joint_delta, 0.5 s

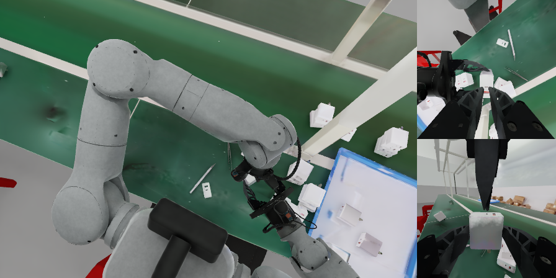R joints -72 1 13 -131 43 -38 0, 264 -88 170, 50 86 -7, 87 -50 0, 55. L joints -28 -77 15 -107 -15 -31 -69, 269 -78 222, -5 -8 -100, 49 87 -9, 9. Camera 79 -28 1014, 26 14 -95, 46 -89 0

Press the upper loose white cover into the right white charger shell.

R544656575439627654608460 L455557482480444463460540
